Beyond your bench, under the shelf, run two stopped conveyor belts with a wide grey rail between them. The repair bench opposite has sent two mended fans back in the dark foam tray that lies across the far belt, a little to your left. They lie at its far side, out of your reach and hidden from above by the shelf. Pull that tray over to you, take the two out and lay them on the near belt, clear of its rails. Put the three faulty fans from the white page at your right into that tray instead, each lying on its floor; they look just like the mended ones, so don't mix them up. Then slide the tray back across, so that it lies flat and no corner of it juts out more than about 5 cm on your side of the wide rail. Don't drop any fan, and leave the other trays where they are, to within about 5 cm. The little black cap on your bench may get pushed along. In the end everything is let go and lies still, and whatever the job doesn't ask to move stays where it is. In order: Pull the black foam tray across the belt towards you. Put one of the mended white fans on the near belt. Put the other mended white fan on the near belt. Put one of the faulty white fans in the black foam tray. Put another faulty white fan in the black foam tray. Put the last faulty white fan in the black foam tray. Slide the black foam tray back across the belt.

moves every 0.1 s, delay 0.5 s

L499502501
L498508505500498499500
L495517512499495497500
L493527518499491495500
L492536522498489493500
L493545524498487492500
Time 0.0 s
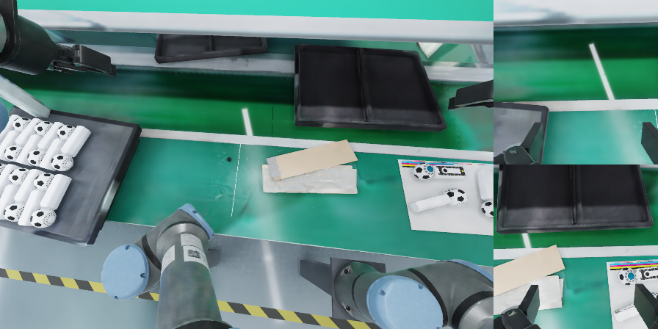C568 R603590313507590544599499487087 L420583338506586550599501487088

L494553526498485491500
L497561526498483491500
L501566525498482490500
L506571521497481489500
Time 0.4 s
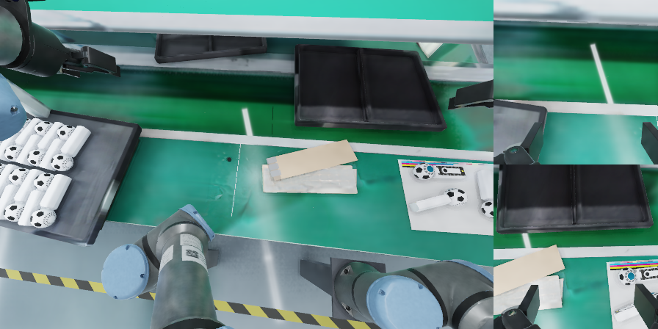C568 R603590313507590544599499487087 L418591344506586550600496496088

L510573516497480488500
L514575510497479488500
L518574505498479489500
L522573498498479489500
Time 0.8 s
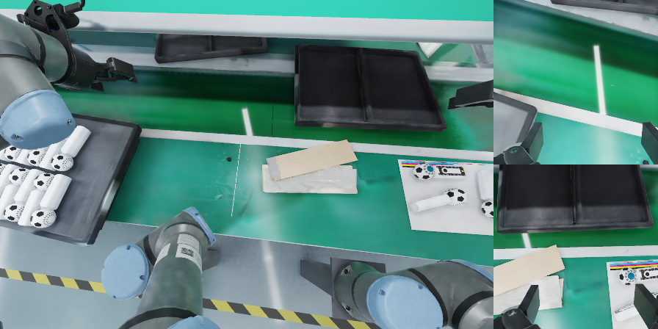C568 R603590313507590544599499487087 L417612353506587549597484516088

L524569491498479489500
L525564485498479489500
L525557481498480490500
L525550478498482490500
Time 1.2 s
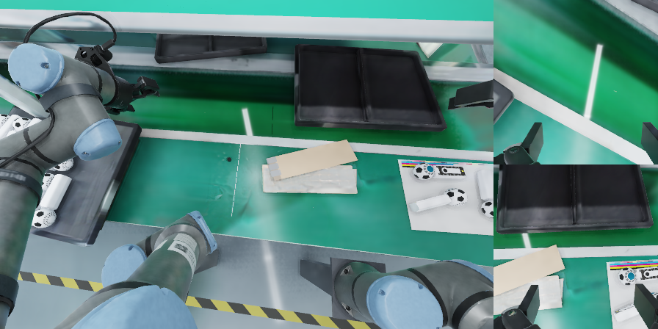C568 R603590313507590544599499487087 L421638358506588548587471541088

L524543477498484491500
L521536476498485492500
L519529478499487493500
L515522480499489495500
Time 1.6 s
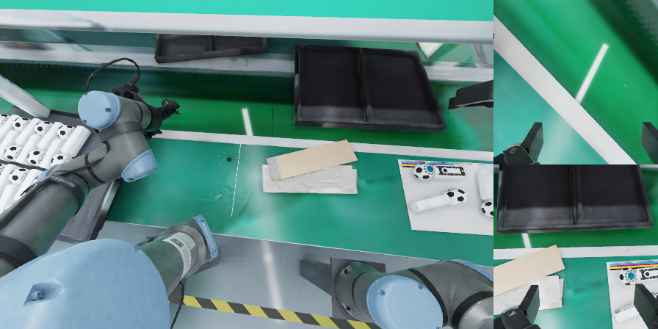C568 R603590313507590544599499487087 L430662353506588547569462562088

L511516485500492496500
L506509490499495498500
L502504496
hold
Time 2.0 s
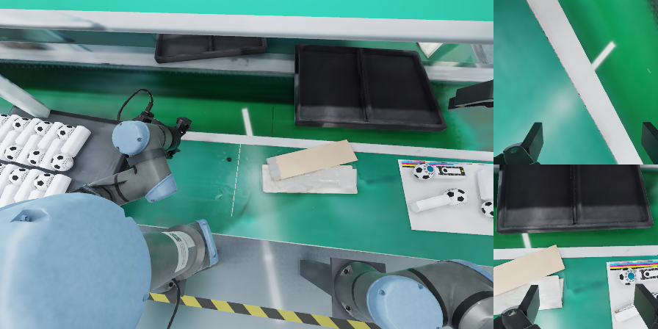C568 R603590313507590544599499487087 L438675345506588547551457575088

hold
hold
hold
L500500503
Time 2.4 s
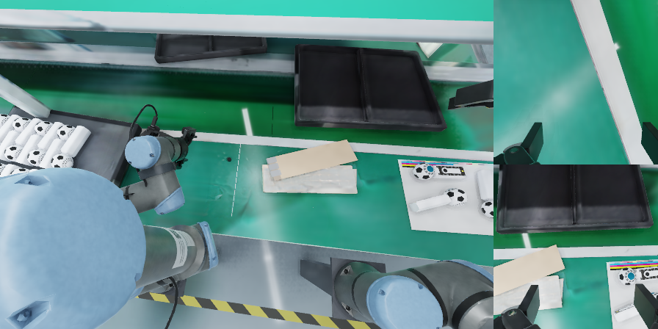C568 R603590313507590544599499487087 L441680340505588546544456579088

L498498511
L495496524500498499500
L492493537500496499500
L491492549499495498500
L491490560499494498500
L491490569499493497500
L493491576500492497500
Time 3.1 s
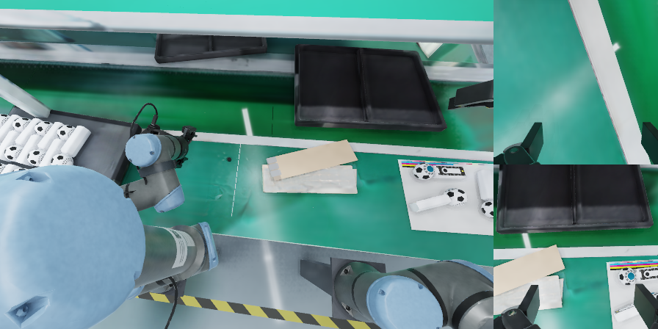C568 R603590313507590544599499487087 L440679344505588546543456579088

L495492582499492497500
L498493587499492497500
L502494590499491497500
L506496590500490497500
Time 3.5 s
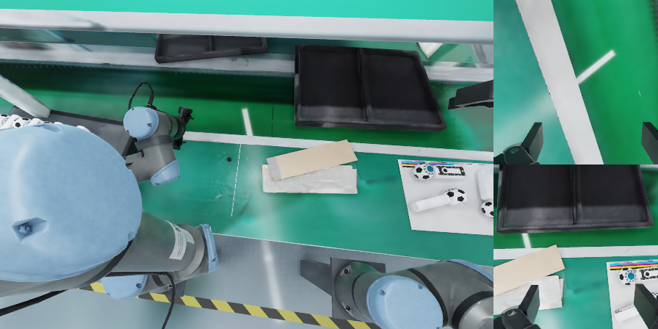C568 R603590313507590544599499487087 L437675365504589546536456582088

L510498589500490497500
L514500586500490497500
L517502582500491497500
L521504576500491497500
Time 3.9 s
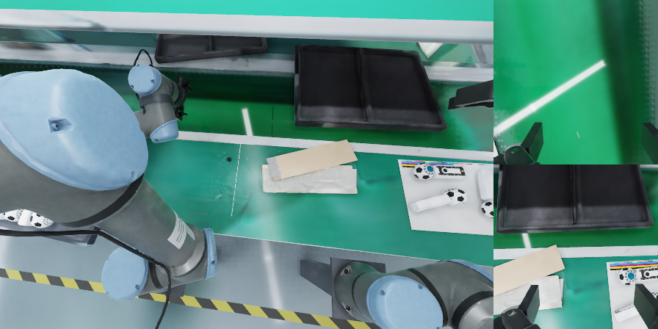C568 R603590313507590544599499487087 L436672395503589546526455586088

L522506570500492497500
L524507562500492497500
L523507555500492498500
L523507546500493498500
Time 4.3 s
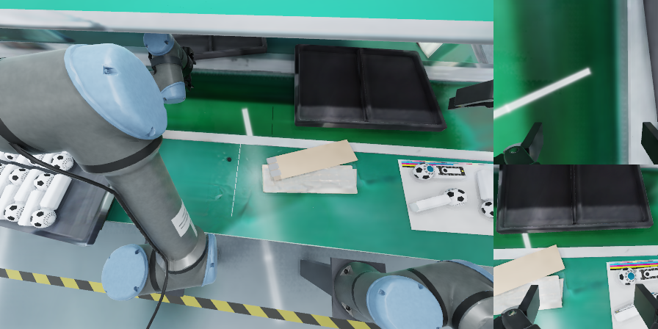C568 R603590313507590544599499487087 L440672427500589546513454588088

L521507538500494498500
L517507529500496498500
L513506522500497499500
L508505513
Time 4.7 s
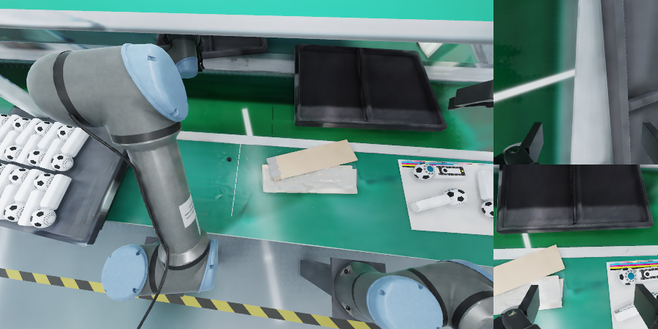C568 R603590313507590544599499487087 L448673451499589546502454589088

L504503505
hold
hold
hold
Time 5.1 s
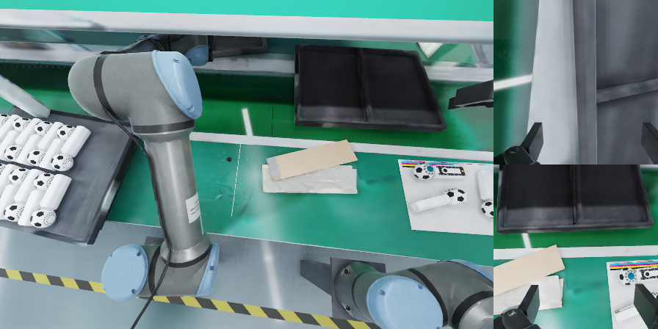C568 R603590313507590544599499487087 L455675463498588547496453588088

hold
L504505502497499500486
L507509504494499499486
L510511506492499499473
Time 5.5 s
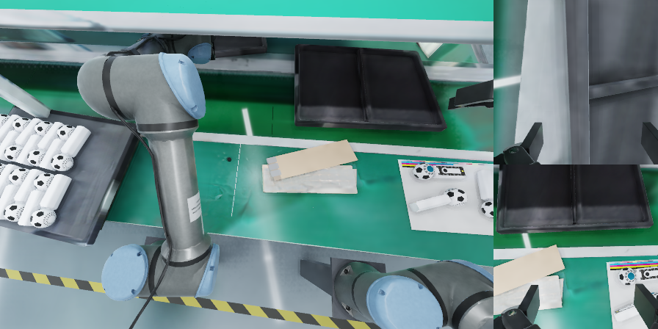C568 R603590313507590544599499487087 L456676464498588547495453588088

L509511505492500499486
L507508503494500500487
L504508503494500500493
L503508502494499500493
L503509503494499499493
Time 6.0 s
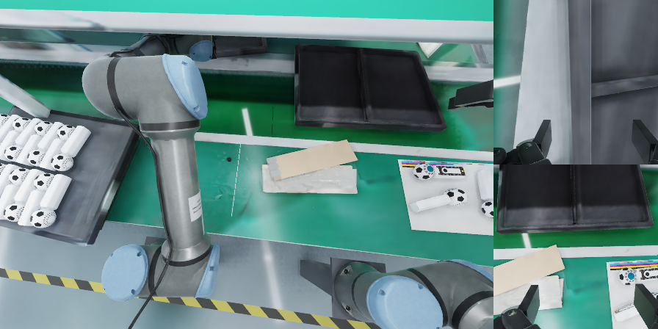C568 R603590313507590544599499487087 L458678465498591541494459591073

L502509502495499499500
L501508502496500499500
L500508502496500500500
L499507501496500500500
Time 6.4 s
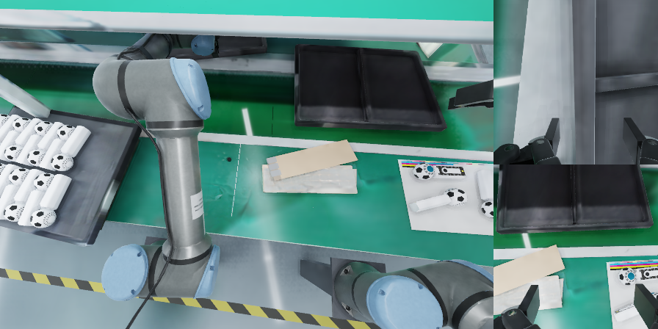C568 R603590313507590544599499487087 L460681466498594534494466594054

L499505501
L499505501
L499505501
L499505502
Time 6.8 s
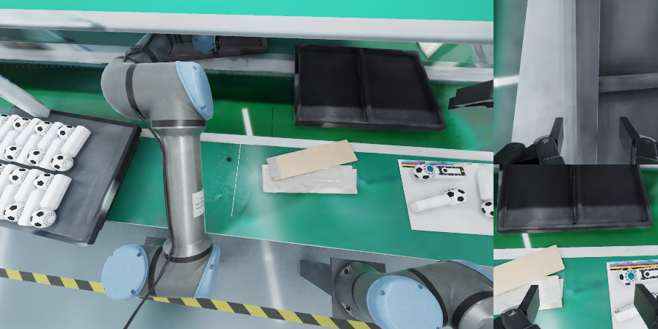C568 R603590313507590544599499487087 L461684467498596528493472596053

L499504502
L499504502
L499502501
L499502501
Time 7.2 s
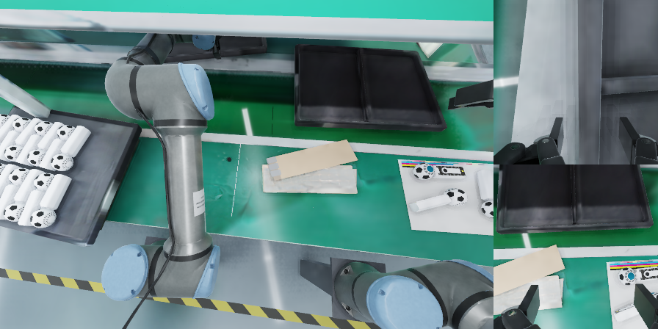C568 R603590313507590544599499487087 L460686467498597526493474596053

L499501500500500500460
L499501500500500500460
L499500500500500500460
L499500500500500500464
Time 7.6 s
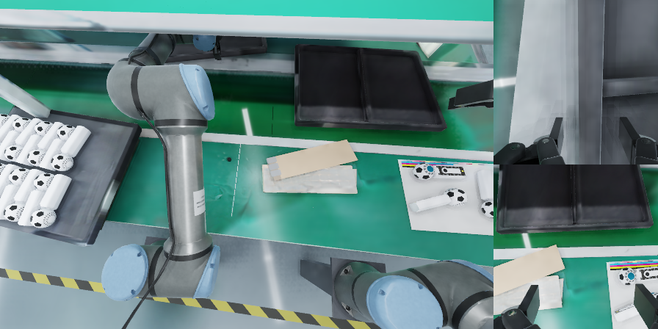C568 R603590313507590544599499487087 L460687467498597526493474596053

L499500501500500500478
L500500501500500500480
L500500501500500500480
L500500500500500500480
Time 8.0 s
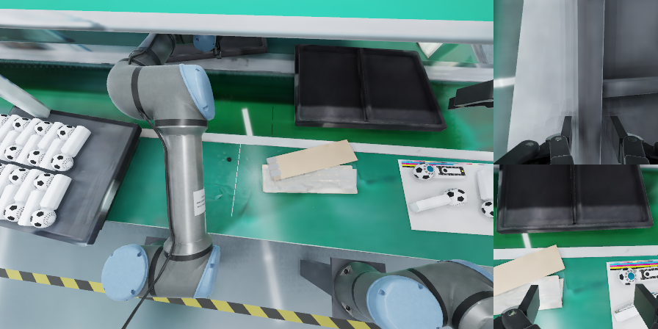C568 R603590313507590544599499487087 L460687467498597526493474596022

hold
hold
hold
hold
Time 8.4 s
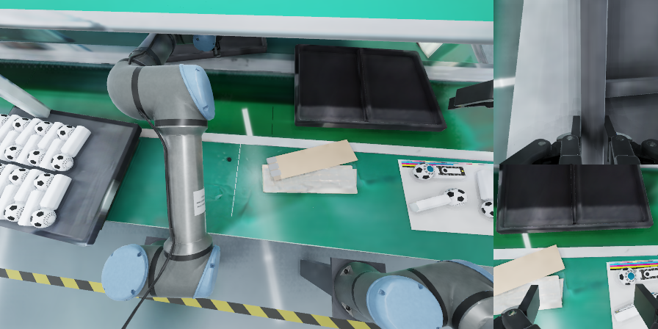C568 R603590313507590544599499487087 L460687467498597526493474596021

L500494500
L500489500
L500489500
L500491501
L500494502
L500494501
L500494501
L500495501
L501496501
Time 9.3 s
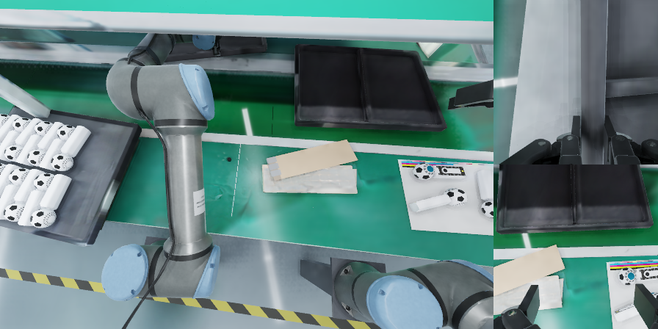C568 R603590313507590544599499487087 L460686467498597525493475597021

L501497501
L501498501
hold
hold
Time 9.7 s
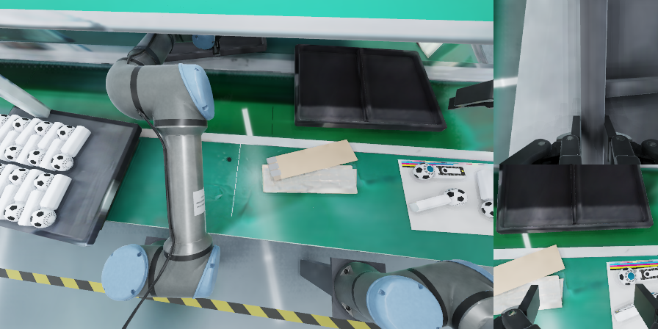C568 R603590313507590544599499487087 L460685467498597525493475597022

hold
hold
hold
L500501498
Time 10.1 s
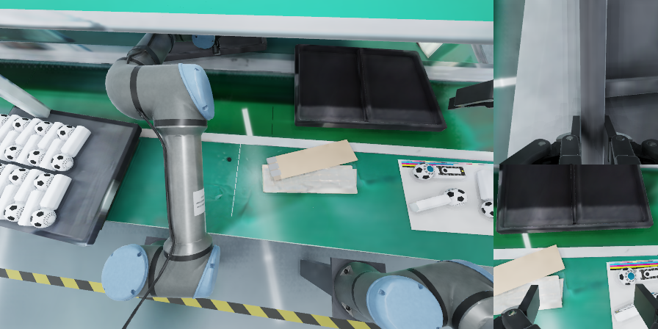C568 R603590313507590544599499487087 L460685467498597526493474596022

L500500493
L501500486500501500490
L502498478
L503498471500503500490
L503497463500503500490
L503497455500504500490
L503498447500504500490
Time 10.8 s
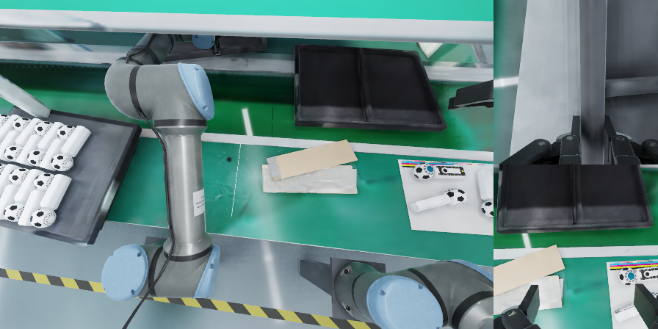C568 R603590313507590544599499487087 L460685465498597525493474596022

L504499440500504500490
L504500433500504500490
L504500428500504500490
L503501423500505500490
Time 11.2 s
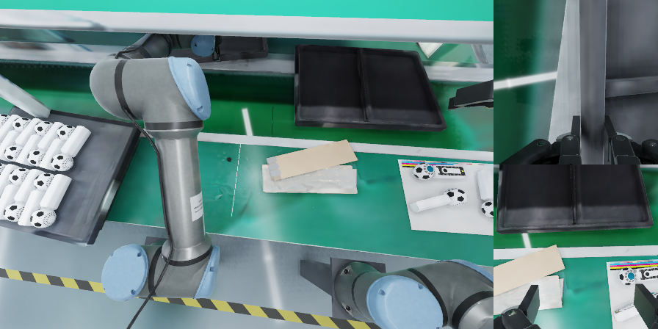C568 R603590313507590544599499487087 L461684453499597525497475597022

L503502420500505500490
L502503418500504500490
L502504420500504500490
L502505424500504500490
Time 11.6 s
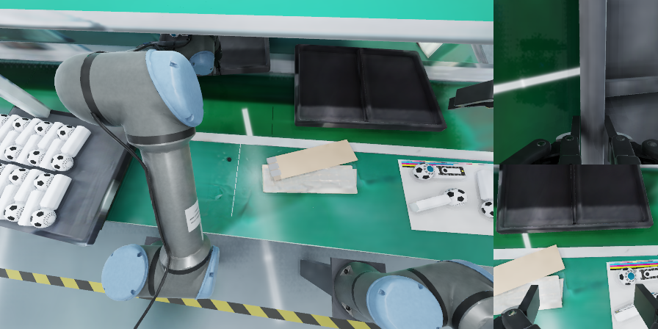C568 R603590313507590544599499487087 L462684430500597525501475597022

L502506430500504499490
L501506437
L501505447500502500490
L500504460
